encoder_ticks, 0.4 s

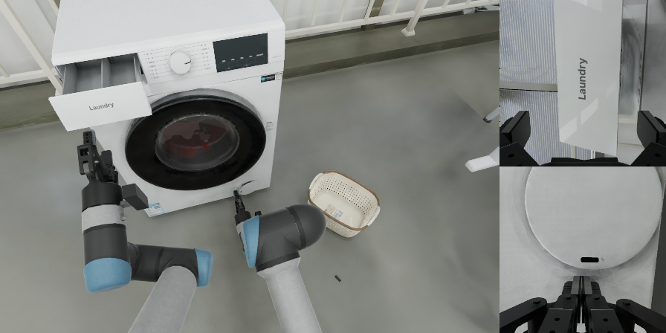R joints -178 -12 79 -68 93 -90, 811 -102 100, 100 -2 1, 1 0 -100, 1. L joints -201 -77 117 -232 -70 95, 639 232 783, 98 -2 21, 21 0 -98, 85. Camera 155 31 1273, 55 -17 -82, -29 -96 0
21,1910,2951,1279,3109,1021,1,-244,1166,3376,-590,1247,3123,85

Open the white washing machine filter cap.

20,1924,2928,1294,3108,1021,0,-244,1166,3376,-590,1247,3123,85
